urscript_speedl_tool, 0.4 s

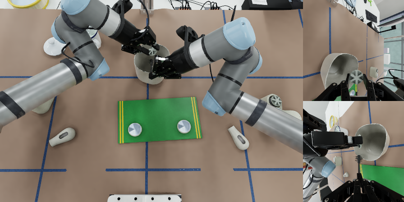R 9 603 322, -70 72 0, 72 69 -9, 4. L 8 613 436, 69 72 0, 72 -69 1, 43. Camera 792, 1 94 35, 100 -1 0

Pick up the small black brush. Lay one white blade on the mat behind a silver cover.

speedl(in_tool([-0.128, 0.067, 0.020, -0.29, 0.02, -0.05]), a=5) # right
rq_move(254) # right
speedl(in_tool([-0.108, -0.050, -0.043, 0.35, -0.01, 0.02]), a=5) # left
rq_move(245) # left
